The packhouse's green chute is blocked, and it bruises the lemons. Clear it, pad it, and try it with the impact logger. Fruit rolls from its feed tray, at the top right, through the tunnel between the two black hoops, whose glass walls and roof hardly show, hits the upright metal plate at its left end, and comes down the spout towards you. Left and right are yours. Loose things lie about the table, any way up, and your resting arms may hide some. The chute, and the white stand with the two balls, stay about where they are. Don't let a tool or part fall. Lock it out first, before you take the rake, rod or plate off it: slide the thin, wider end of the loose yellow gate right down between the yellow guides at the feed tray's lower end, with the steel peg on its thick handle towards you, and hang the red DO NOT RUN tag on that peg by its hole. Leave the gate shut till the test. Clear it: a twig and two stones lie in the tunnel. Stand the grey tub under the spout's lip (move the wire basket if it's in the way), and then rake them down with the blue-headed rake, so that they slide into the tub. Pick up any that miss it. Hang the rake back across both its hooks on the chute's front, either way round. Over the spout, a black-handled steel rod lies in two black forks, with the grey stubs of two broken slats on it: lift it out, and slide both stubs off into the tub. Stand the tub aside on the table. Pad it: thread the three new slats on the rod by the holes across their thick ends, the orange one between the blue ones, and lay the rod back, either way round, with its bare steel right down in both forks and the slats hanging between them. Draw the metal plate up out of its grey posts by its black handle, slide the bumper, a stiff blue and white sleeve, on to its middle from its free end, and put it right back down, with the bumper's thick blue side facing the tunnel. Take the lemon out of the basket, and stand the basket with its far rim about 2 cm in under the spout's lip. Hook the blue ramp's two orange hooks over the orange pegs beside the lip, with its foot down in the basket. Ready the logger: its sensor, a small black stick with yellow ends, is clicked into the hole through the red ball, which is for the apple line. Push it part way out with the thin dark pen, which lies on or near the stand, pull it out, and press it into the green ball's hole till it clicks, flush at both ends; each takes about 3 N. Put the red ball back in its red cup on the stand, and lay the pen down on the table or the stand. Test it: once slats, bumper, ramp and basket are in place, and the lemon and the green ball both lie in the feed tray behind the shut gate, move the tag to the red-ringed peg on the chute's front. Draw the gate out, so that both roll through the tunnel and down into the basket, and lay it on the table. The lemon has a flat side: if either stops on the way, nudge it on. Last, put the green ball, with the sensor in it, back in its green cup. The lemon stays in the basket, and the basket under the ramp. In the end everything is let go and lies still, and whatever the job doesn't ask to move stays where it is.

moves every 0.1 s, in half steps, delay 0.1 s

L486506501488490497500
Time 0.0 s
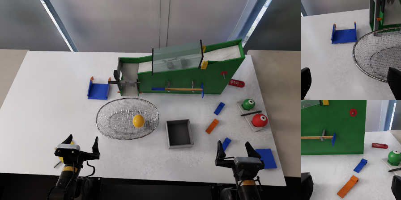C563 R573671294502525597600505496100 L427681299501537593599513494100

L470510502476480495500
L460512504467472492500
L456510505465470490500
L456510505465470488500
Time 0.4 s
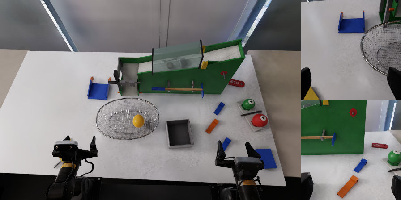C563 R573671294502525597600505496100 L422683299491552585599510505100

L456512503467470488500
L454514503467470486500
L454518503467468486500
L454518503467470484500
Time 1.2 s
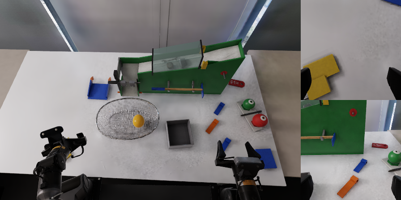C563 R573671294502525597600505496100 L407689300476581553592502538100

L450532495471468482500
L453532493473470482500
L459530490477474485500
L467524492479478487500
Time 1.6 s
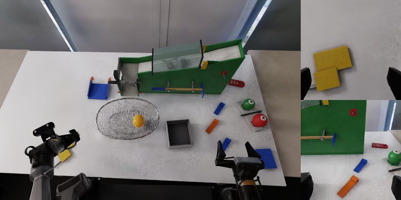C563 R573671294502525597600505496100 L399694299477591536585501553100

L473520492483482489500
L478518493487484491500
L482514493490488493500
L486512495490488493500
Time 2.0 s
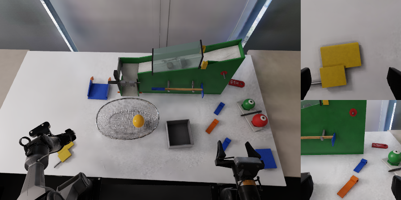C563 R573671294502525597600505496100 L395698298479595525579501561100

L486512495492490492500
L486512495492490492500
L488512495492492492500
L492506498494494496500
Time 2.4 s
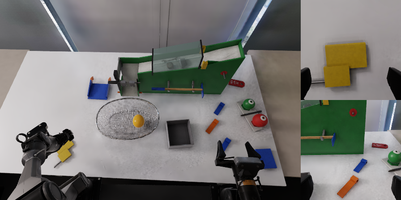C563 R573671294502525597600505496100 L393700297481596521577501564100

L498502498
hold
hold
hold
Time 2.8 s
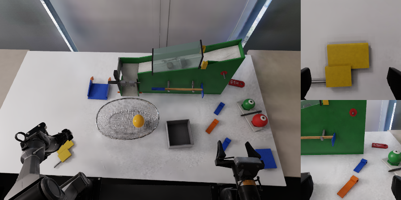C563 R573671294502525597600505496100 L392700297481596520575501566100

hold
hold
hold
hold
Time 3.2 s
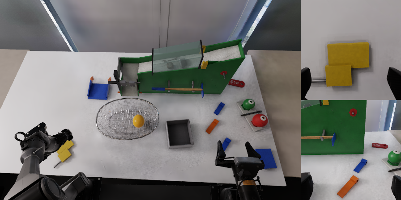C563 R573671294502525597600505496100 L392700297481596519575501566100

L490528509500498500500
L485550513500496500500
L483550515502494500500
L487548511502494500500
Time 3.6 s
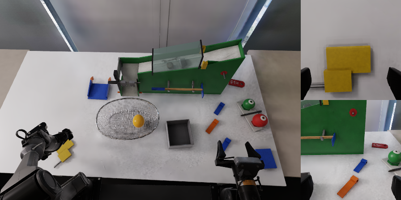C563 R573671294502525597600505496100 L390705299482597518574502567100

L488546507
L490542505502494500500
L492536502
L496526500
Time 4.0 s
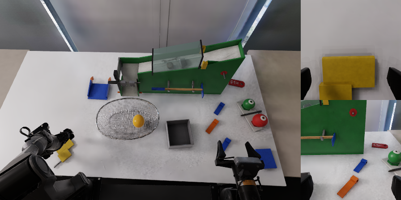C563 R573671294502525597600505496100 L388712301481597518573502568100

L498522498
L498520498
L500522498
L500522498
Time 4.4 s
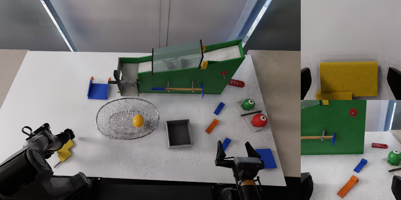C563 R573671294502525597600505496100 L388714302481597518573502568100

L500522498
L500518496
L502512494
L504506494
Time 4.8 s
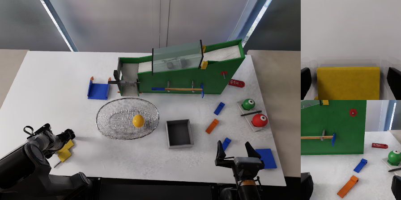C563 R573671294502525597600505496100 L387717302481596518573501569100

L504504494
L504504494
L504504494500498500470
L504504494500498500470
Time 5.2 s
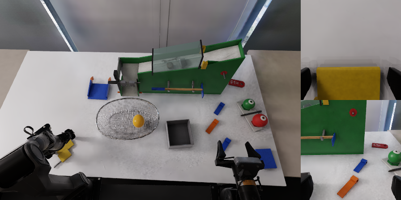C563 R573671294502525597600505496100 L387717302481597518573501569083

L502502496500498500483
L500502498500500500491
L502502498500500500491
L502502498500500500491
L500502498
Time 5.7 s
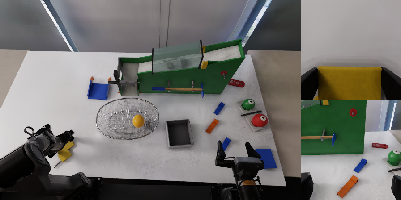C563 R573671294502525597600505496100 L387717302481596518572501569080

hold
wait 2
R480482503488490507460 L502472498
R460464506479482513460 L500444498
R443442517469476518460 L522418505498496494490
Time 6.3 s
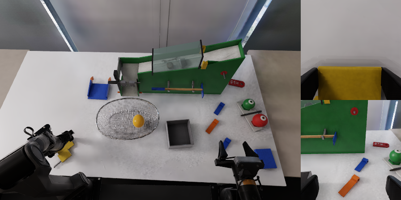C563 R569669294496532595600508502059 L388713301482597518572501570080

R435430526465476520465 L541404514495494490490
R428424540465478520478 L573406522491488481490
R450448531477486515492 L557434517493492484490
R473474518488494509500 L533464508496494492490
